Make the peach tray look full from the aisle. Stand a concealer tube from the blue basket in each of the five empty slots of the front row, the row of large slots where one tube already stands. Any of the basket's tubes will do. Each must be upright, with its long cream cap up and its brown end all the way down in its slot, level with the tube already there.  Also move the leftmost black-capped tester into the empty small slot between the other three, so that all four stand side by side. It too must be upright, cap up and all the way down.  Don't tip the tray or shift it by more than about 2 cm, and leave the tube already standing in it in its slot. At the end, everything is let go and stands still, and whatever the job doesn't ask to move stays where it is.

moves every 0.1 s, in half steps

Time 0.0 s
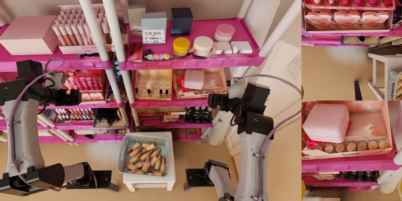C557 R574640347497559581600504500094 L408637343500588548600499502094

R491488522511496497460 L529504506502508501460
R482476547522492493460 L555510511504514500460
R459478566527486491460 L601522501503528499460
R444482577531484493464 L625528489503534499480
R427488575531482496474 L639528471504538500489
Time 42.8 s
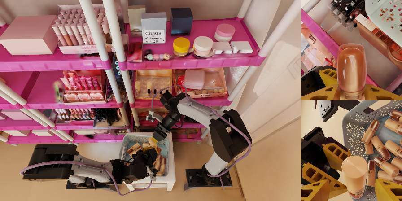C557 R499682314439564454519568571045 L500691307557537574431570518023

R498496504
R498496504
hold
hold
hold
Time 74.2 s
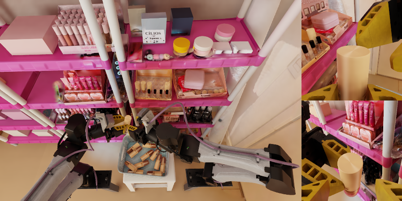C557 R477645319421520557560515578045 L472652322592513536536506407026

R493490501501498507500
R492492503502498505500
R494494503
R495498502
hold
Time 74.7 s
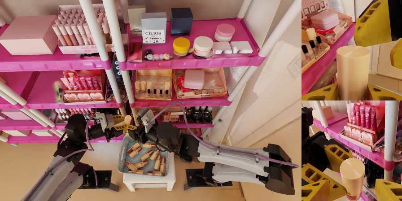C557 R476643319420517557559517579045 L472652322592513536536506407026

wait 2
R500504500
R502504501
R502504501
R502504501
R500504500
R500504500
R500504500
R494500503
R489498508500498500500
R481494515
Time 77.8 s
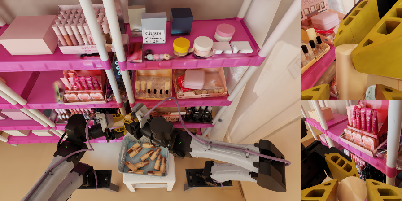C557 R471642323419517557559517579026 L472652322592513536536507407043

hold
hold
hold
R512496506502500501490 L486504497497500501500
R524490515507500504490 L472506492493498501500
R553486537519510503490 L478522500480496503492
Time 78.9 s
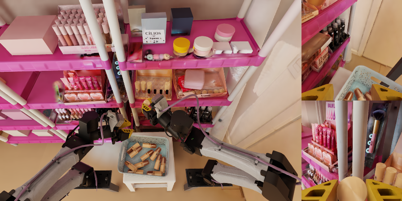C557 R491638339432502573573496568026 L475668323590532530537483408036

R609490563547544479490 L555624502451482542500
R590494565540540480490 L551620497461480545500
R544508579525528482490 L541624485471480551500
R512528594512516481490 L534628477478480556500
R495538601499508484490 L520624470487482559500
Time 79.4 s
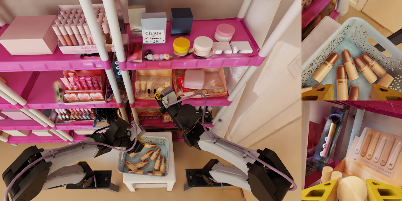C557 R506641358453494588586473544026 L486700313568572514549471418036

R493520596497500492490 L509618469495486561500
R498502578497496501490 L503592481506488562500
R500506570495496504490 L499570493511492562500
R498528555485494503490 L498540508513494554500
R497546550475494505490 L494526512512494547500
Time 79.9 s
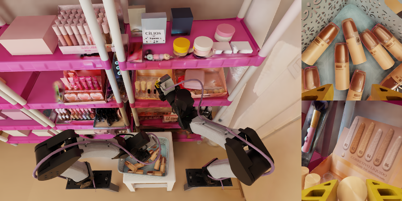C557 R507644375454498589586472543026 L490716308539591515555490417036

R496554538466494505490 L484518510507494535500
R496560534457496505490 L478514504503496524500
R498562526453496505490 L475512500501496519500
R501564523451498504490 L479510501500496513500
R503562515453500503490 L487508500499496511500
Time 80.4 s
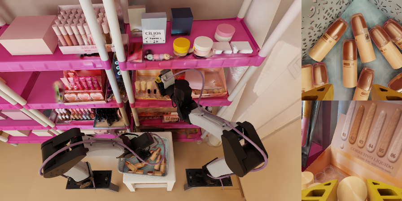C557 R507648383453512588586483548026 L489717309531593518557498418036

R504558509458500503490 L489506499500498509500
R502550501466500500490 L491506500501498507500
R502542496475500500490 L496504500
R502536496482500500490
R502532496487500500490
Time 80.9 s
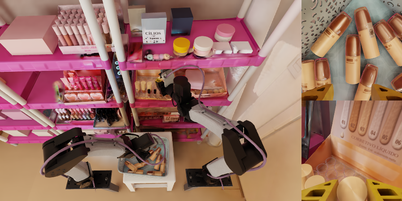C557 R508651383453522586586489550026 L488718309527595519558500418036

R501528498488500501490
R501526498488500501490
R501524498489500499490
R501516498493500501490
R501508498
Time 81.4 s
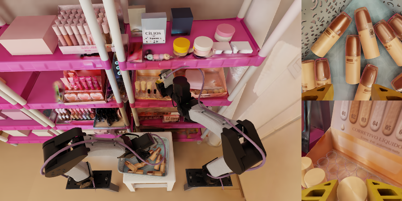C557 R508654383453526584586492550026 L488718309527595519558500418036

hold
hold
hold
R501506498496500500490 L540494519512500477500
R502510496493500501490 L577490538524500454500
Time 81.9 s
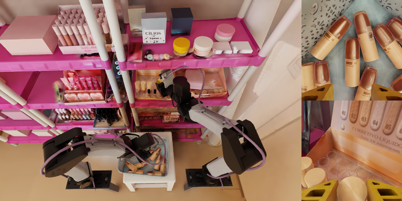C557 R508655383453527584586493550026 L490718310531593521558499418036

R505512496488500501490 L560522531525500457500
R505512496487500500490 L527554517521500468500
R505508498488500501490 L502570505513500484500
R503500499490500502490 L498568504507502490500
R503494499 L508548511507500490500
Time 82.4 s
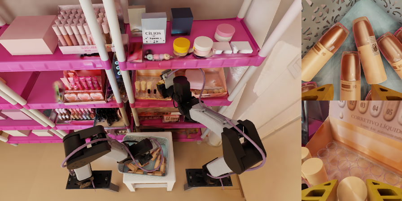C557 R509658383453534582586497550026 L492731311539588527558499418036

R500492500 L510538514507500490500
R498490499 L509530514506500492500
R497488501 L502528513505500494500
R497488501 L499526511504500497500
R499492502499498502490 L494526512
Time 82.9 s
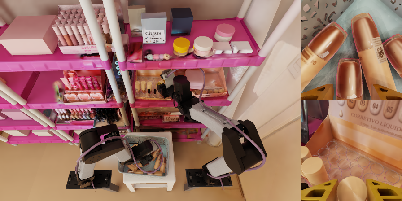C557 R509658382453535581586498551026 L493738312541587528558499418036

R499500502496500503490 L486528509501502503494
R499504502495500502490 L482534504499502506495
R501508503 L481528497496502507500
R501510503494500499490 L490512497
R501510503 L494504499
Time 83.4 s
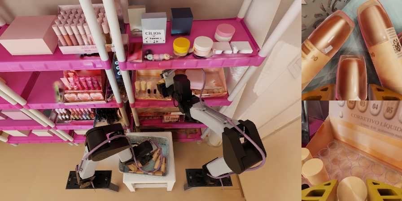C557 R509658383453536581586500551026 L492742312540587528558500419030

R499510502 L494504499
R499508502 L494504499500502500483
R499508502 L494504499500502500483
R499506502 L494504499500502500487
L492504498499502502487
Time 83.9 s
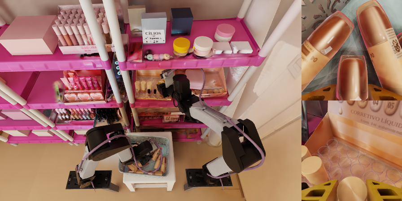C557 R509659383453538580586500551026 L492742312540587528558500418026

L492504498499502502488
R500498500502500501514 L492504498
R500498500502500501511 L494504499
R500500500502500501508 L494504499
L494502499
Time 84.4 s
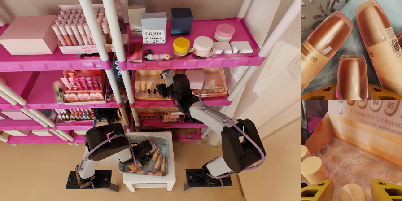C557 R509659383453538580586500551037 L492742312541587528557499418026

L494502499
L494502499
R499494502504500502500 L489490494496498503490
R499488502505500503500 L486478493495496504490
R500486500507500504500 L483454489488490501490
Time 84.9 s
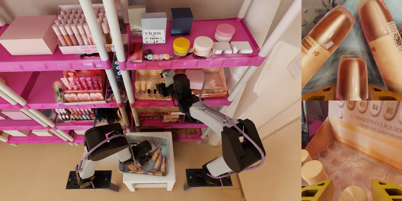C557 R509658383453536581586500551037 L491742312540588527557500418026

R501486498507500504500 L490430488484484492490
R502486496507500504500 L502412492478474482490
R503488495505500503500 L508406493473464475490
R509494482 L505410491466460471490
R516498470503500504500 L502414488461456471490
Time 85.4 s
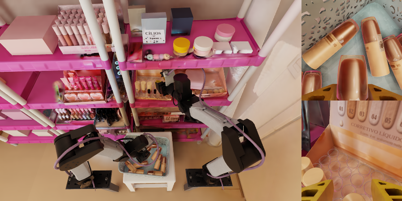C557 R509656384452532582586500551037 L489726312543587523570484430026

R532496442504498502500 L505420494457454471490
R543488421 L512422499455454470490
R536480404509490496509 L519422515452452466490
R526482394513482489509 L529414526452452462490
R496498394515468476505 L533404533453452460490
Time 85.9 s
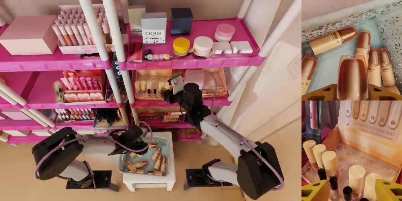C557 R515650369448525582584497554045 L487715315550585515583458462026

R477516398514458464500 L533400533453452460490
R458526399519448456500 L527394530451454459490
R449532395522442453500 L523390530451454459490
R450534388527440453500 L515384528451456459490
R455532387530440455500 L513380527452458457490
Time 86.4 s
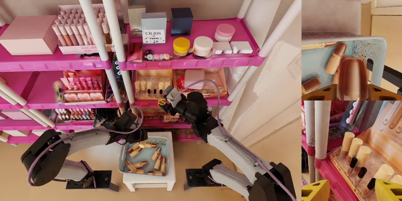C557 R509649351431525568562471573045 L488701323562578511578438504026

R458530386534438457500 L508374524451458456490
R462530386536438460500 L502372522451460456490
R469532387537440463500 L498366517449462455490
R473534387538442466500 L494362515449462455490
R469528398537448472500 L490358511452466454490
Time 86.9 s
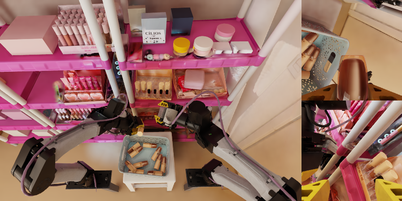C557 R502649332415524548527442577045 L485683330574566510556430544026

R466524410534454477500 L485358508453468455490
R463532433521466482500 L486370502462474460490
R461540453509476482500 L488384498469480464490
R475538471503486486500 L498414490480490474490
R490532486501494489500 L506436489490498481490
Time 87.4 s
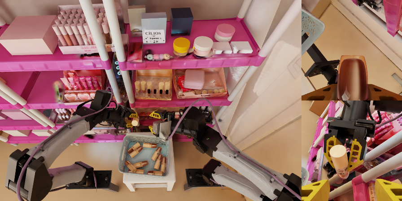C557 R495650322409525533508432573045 L480668333582556512535434567026

R501522494501500494500 L511448488497502485490
R504516493 L511452492502502488490
R502516492 L510452494505502487490
R502516492 L509452496506504488490
R502514492 L509456496507504490490
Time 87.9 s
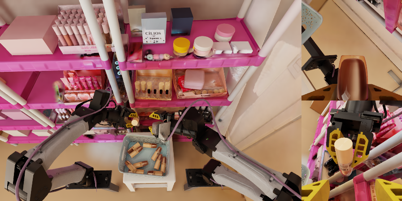C557 R495652322410526534507432573045 L481665332584553510532435569026

R503510495 L507470499505502494490
R502506496 L504488497
R501504498
R500504500
R500504500
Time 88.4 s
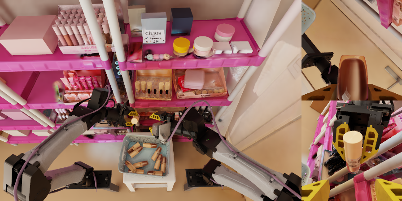C557 R495653321410527534507431572045 L481661332585551511531433568026

R500504500
R500504500
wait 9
R487492504502500501500
R470484509505502503500
R452482509
R441468510506504505500
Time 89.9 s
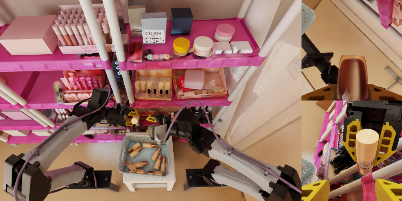C557 R491658320411532531502433574045 L481662332585551511531433568026

R443456511507504508500
R446450513506506510500
R466454514506506510500
R482460513506506510500
R493460514505506512500
